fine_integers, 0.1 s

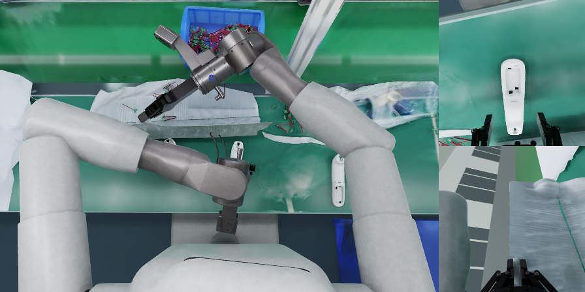R 349 186 234, -55 82 -12, 23 2 -97, 9. L 275 -25 47, 27 -4 -96, 15 99 0, 64. Camera 152 13 854, 21 1 -98, 1 -100 -1
34947,18589,23364,-15652,-6536,2946,859,27513,-2493,4705,2186,28529,-262,6436

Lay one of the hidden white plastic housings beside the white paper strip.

34927,18610,23355,-15664,-6531,2953,0,27450,-2584,4690,2231,28485,-272,6362
